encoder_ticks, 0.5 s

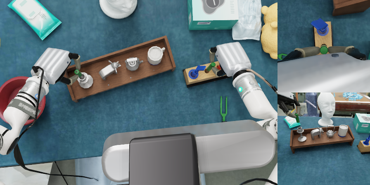R joints 67 -60 -28 -109 -40 65 2, 421 -283 146, -2 35 -93, 100 6 0, 14, tips -6 80 129, -6 120 135, -13 89 82, -31 89 77, -50 95 73. L joints -93 -63 40 -106 51 62 -30, 431 144 210, -15 -48 -86, 95 -32 1, 14, tips -6 74 128, -5 114 134, 6 83 82, 24 84 76, 43 90 74. Camera 210 -16 1111, 15 -2 -99, -12 -99 0
2813,1364,1734,803,1598,2785,2066,14,-6,80,129,-6,120,135,-13,89,82,-31,89,77,-50,95,73,992,1336,2498,838,2632,2757,1709,14,-6,74,128,-5,114,134,6,83,82,24,84,76,43,90,74

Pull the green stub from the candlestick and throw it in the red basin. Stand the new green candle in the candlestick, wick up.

2762,1369,1742,889,1458,2797,2170,0,-6,79,129,-6,120,135,-14,89,83,-31,89,77,-50,95,73,1077,1335,2517,865,2689,2801,1702,0,-6,74,128,-5,114,134,6,83,82,24,84,76,43,90,74
